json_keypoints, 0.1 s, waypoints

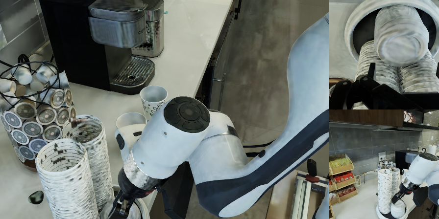R 468 210 129, 42 7 -91, -17 99 0, 88. Camera 206 526 763, 32 -68 -66, -91 -42 0
{"arm": {"points": [417.4, 200.9, 237.3, 476.7, 156.3, 128.6, 458.6, 262.8, 128.6]}}

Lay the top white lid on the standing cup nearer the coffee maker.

{"arm": {"points": [421.5, 200.4, 214.7, 480.1, 156.0, 105.6, 463.1, 262.7, 106.6]}}
